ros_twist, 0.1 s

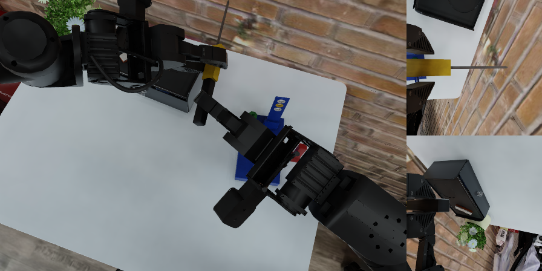R 453 123 205, 47 75 -46, -12 57 81, 18. L 532 141 211, 52 -44 -73, 12 -81 57, 44. Camera 174 15 771, 35 14 -93, 38 -93 0

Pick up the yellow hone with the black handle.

right_twist: {linear: {x: 0.000, y: 0.000, z: 0.000}, angular: {x: 0.00, y: 0.00, z: 0.00}}
right_gripper: {position: 0.000}
left_twist: {linear: {x: -0.064, y: 0.056, z: 0.084}, angular: {x: 0.00, y: -0.05, z: -0.01}}
left_gripper: {position: 0.045}
